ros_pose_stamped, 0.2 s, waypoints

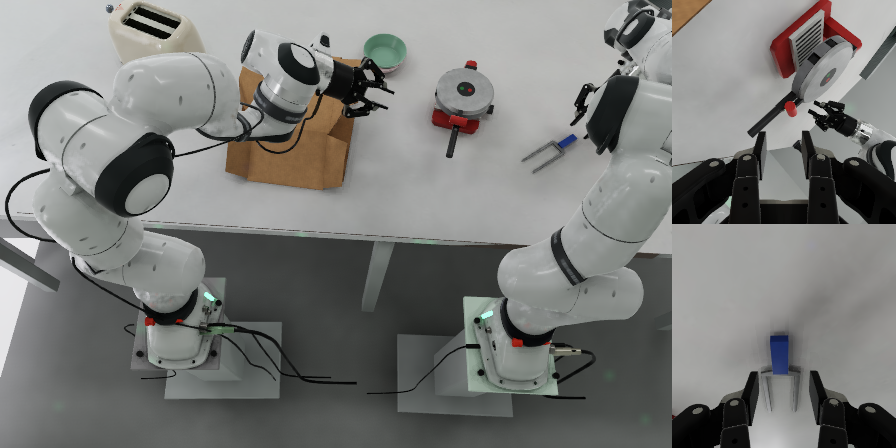R 473 -569 55, -26 33 -91, -81 -59 1, 45. L 432 -59 183, 12 -83 -54, 68 -33 66, 33. Camera -313 19 1129, 41 2 -91, 6 -100 1
right_pose: {position: {x: 0.4731, y: -0.5689, z: 0.0547}, orientation: {x: -0.870, y: 0.444, z: 0.193, w: 0.092}}
right_gripper: {position: 0.0449}
left_pose: {position: {x: 0.4318, y: -0.0589, z: 0.1830}, orientation: {x: 0.805, y: 0.351, z: -0.125, w: 0.461}}
left_gripper: {position: 0.0334}

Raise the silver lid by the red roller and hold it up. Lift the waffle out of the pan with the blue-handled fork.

right_pose: {position: {x: 0.4748, y: -0.5661, z: 0.0538}, orientation: {x: -0.871, y: 0.444, z: 0.188, w: 0.099}}
right_gripper: {position: 0.0447}
left_pose: {position: {x: 0.4333, y: -0.0956, z: 0.1664}, orientation: {x: 0.787, y: 0.363, z: -0.129, w: 0.482}}
left_gripper: {position: 0.0341}
